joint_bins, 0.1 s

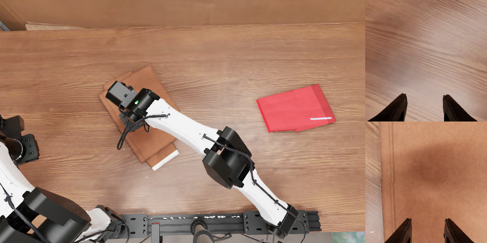R joints 53 140 127 -61 2 21, 338 187 73, 21 22 -95, 55 -83 -8, 26. L joints 48 88 74 -66 0 27, 204 479 160, 11 12 -99, 36 -93 -8, 34. Camera 35 36 906, 33 0 -94, -2 -100 0

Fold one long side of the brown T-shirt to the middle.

134 141 152 119 129 132 72 128 128 128 128 128 128 98
